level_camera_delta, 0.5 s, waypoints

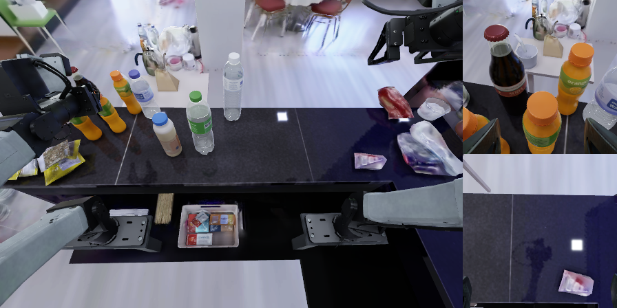R 343 232 370, -2 87 49, 100 -1 5, 98. L -381 359 393, -20 45 87, 97 0 22, 60. Camera 554, 2 86 51, 100 -2 0

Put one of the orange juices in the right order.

R500500500500500500500 L494542536494500499501
